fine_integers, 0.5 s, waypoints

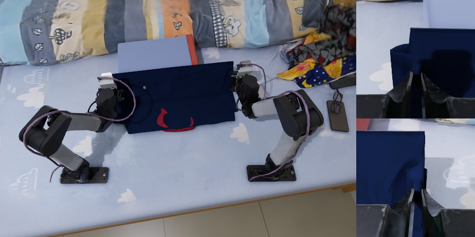R 443 -274 102, 97 13 -21, 13 -99 -2, 9. L 391 291 111, 98 12 -18, 13 -99 1, 10. Camera -209 -21 983, 44 1 -90, -1 -100 -2
44329,-27372,10191,-23684,-1384,-19150,921,39134,29077,11051,-23519,-1651,-19655,965

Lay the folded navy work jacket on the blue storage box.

44271,-27590,13684,-23796,-1458,-19302,0,38581,28843,13738,-23773,-1331,-19398,0
